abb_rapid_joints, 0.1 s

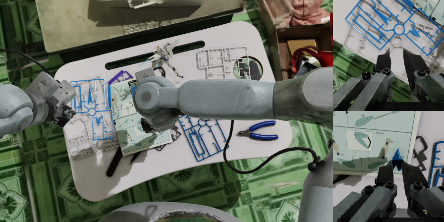R joints 30 81 -83 94 164 -27 64, 369 60 45, 0 -1 -100, 42 -91 1, 11. L joints -84 -36 151 -118 -97 21 3, 387 296 100, 23 -20 -95, -65 -76 0, 17. Camera 124 25 1207, 25 2 -97, 7 -100 0
T_ROB_R: MoveAbsJ [30.5,80.6,-83.0,94.1,163.6,-27.1,64.3], vmax, fine, tool0;
T_ROB_R: g_MoveTo 11.4;
T_ROB_L: MoveAbsJ [-84.4,-36.3,150.5,-117.7,-97.0,21.2,2.9], vmax, fine, tool0;
T_ROB_L: g_MoveTo 16.6;

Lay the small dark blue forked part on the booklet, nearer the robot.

T_ROB_R: MoveAbsJ [29.3,83.0,-81.6,93.1,164.1,-25.7,65.3], vmax, fine, tool0;
T_ROB_R: g_MoveTo 6.0;
T_ROB_L: g_MoveTo 17.0;
